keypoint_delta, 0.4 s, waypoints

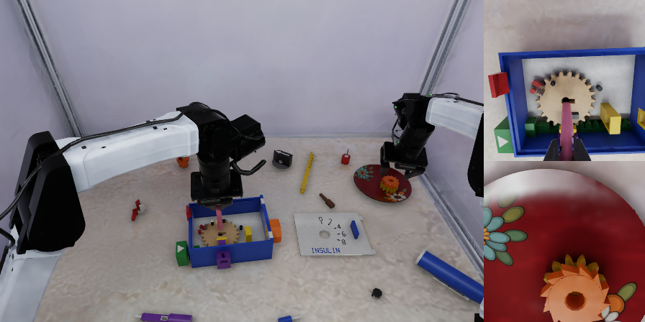R 422 596 654, 3 98 19, 97 1 -24, 58. L -55 526 477, -2 97 23, 99 0 11, 9. Camera 665, 0 64 77, 100 0 0

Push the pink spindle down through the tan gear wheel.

R506491496503502504511499499 L502506501494500495507500497
